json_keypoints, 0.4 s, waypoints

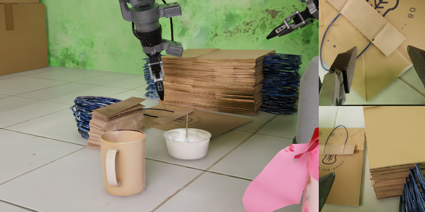R 308 -210 236, 81 14 -57, 17 -99 0, 101. L 500 50 89, 4 -31 -95, -71 66 -24, 58. Camera -311 948 341, 65 -72 -23, -74 -67 0
{"right": {"points": [211.1, -226.5, 304.1, 298.0, -150.2, 235.4, 318.5, -269.8, 235.9]}, "left": {"points": [495.0, 86.6, 203.5, 472.5, 75.8, 79.8, 527.5, 24.0, 98.9]}}

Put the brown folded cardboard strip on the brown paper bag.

{"left": {"points": [490.3, 103.2, 235.4, 483.9, 114.0, 109.8, 508.9, 41.9, 126.6]}}
